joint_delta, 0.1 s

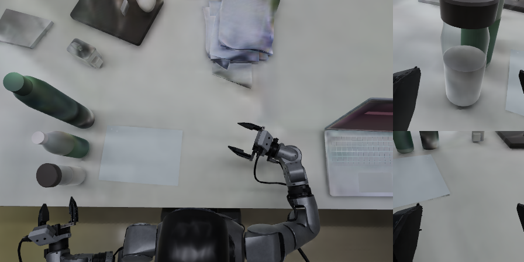R joints -15 -50 9 0 45 2 57, 284 -113 131, 38 91 -18, 92 -39 -2, 79. L joints 18 17 95 -4 -19 23 -75, 61 438 135, 95 26 -17, 27 -96 1, 79. Camera 146 7 850, 21 1 -98, 2 -100 -1

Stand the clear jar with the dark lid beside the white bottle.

done
